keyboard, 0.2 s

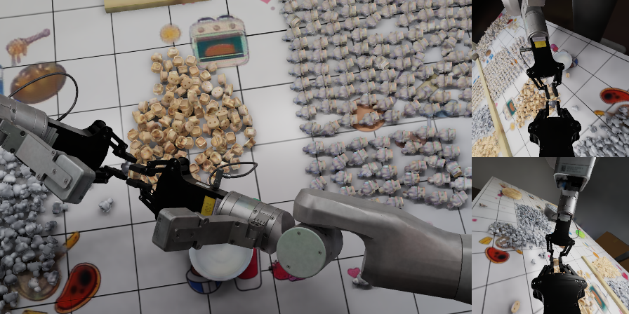R -131 763 234, -88 25 42, 26 -49 83, 13. L -160 782 257, 66 75 -6, -50 37 -78, 20. Camera 894, 0 95 33, 100 0 0

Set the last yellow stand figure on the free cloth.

R> f1 x13 L> d4 r4 s4 x20
